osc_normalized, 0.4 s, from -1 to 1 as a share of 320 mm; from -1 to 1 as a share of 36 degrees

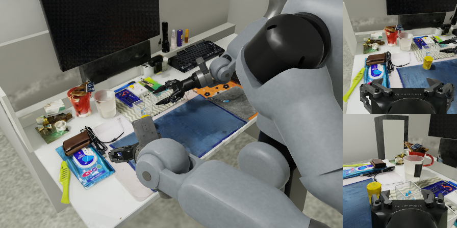R 521 50 86, 51 79 -35, 85 -53 4, 74. L 300 333 188, 78 -24 -57, -27 -96 3, 102. Camera -167 614 750, 55 -53 -65, -69 -73 0

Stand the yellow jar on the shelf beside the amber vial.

[-0.139, 0.085, -0.023, -0.007, 0.048, 0.168, -0.46, 0.000, 0.000, 0.000, 0.000, 0.000, 0.000, -1.00]
